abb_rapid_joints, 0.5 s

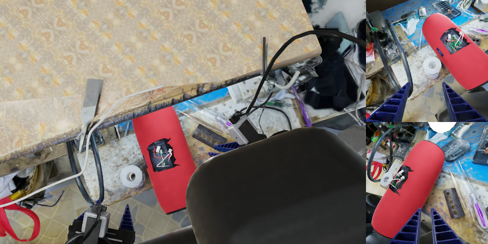R joints -41 -65 100 -140 27 48 14, 195 -48 125, 47 59 -66, 48 -80 -37, 18. L joints -8 86 -94 -145 -64 54 -10, 156 192 149, 65 -38 -66, -51 -86 -1, 57. Camera 129 48 1107, 15 -5 -99, -33 -94 0
T_ROB_R: MoveAbsJ [-40.8,-64.7,100.2,-140.1,26.9,48.1,13.6], vmax, fine, tool0;
T_ROB_R: g_MoveTo 18.5;
T_ROB_L: MoveAbsJ [-8.0,86.2,-94.1,-144.9,-64.1,54.4,-9.6], vmax, fine, tool0;
T_ROB_L: g_MoveTo 57.0;

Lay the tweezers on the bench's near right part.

T_ROB_R: MoveAbsJ [-47.8,-44.0,104.4,-120.0,20.5,65.2,-0.1], vmax, fine, tool0;
T_ROB_R: g_MoveTo 17.9;
T_ROB_L: g_MoveTo 55.9;
